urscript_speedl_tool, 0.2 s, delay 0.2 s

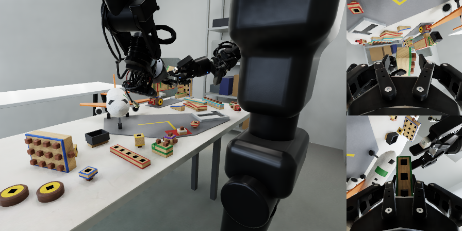R -10 77 763, -90 25 -34, 1 -79 -62, 32. L -37 92 711, 17 39 90, -94 -21 27, 61. Camera 296, 0 29 96, 100 0 0

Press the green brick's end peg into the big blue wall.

speedl(in_tool([0.008, -0.008, -0.002, 0.00, 0.00, 0.00]), a=5) # right
rq_move(255) # right
speedl(in_tool([0.048, 0.080, -0.040, -0.35, 0.17, -0.18]), a=5) # left
rq_move(55) # left
